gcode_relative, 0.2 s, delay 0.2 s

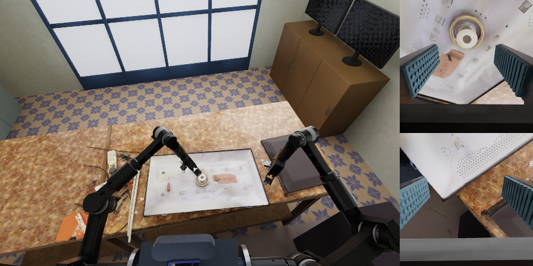R 429 -400 220, 5 7 -100, 87 -50 1, 79. L 501 -16 188, 10 -27 -96, 81 58 -8, 64. Camera -41 -50 1195, 63 0 -78, -3 -100 -2

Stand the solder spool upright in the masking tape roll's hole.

T1 G91 G1 X0.0 Y0.0 Z0.0 A0.0 B0.0 C0.0 S80.0
T2 G91 G1 X-0.1 Y0.1 Z-0.7 A0.0 B0.0 C0.0 S65.7
